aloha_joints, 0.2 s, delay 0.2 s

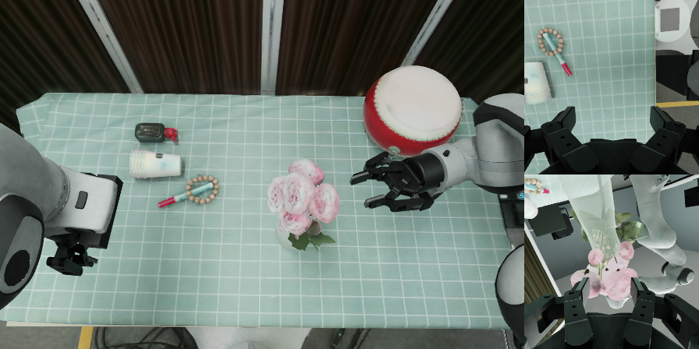R joints -29 43 7 -100 52 61 3, 467 -213 216, -40 91 12, -87 -42 27, 48. L joints 0 -40 0 -154 -1 113 46, 327 248 295, -3 -1 -100, -100 1 3, 85. Camera 227 -22 896, 35 2 -94, 8 -100 1
[0.000, -0.692, -0.004, -2.685, -0.014, 1.968, 0.799, 1.00, -0.499, 0.743, 0.122, -1.752, 0.904, 1.061, 0.053, 0.57]

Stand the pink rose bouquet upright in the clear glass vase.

[0.000, -0.692, -0.004, -2.685, -0.014, 1.968, 0.800, 1.00, -0.505, 0.740, 0.132, -1.757, 0.905, 1.065, 0.054, 0.57]
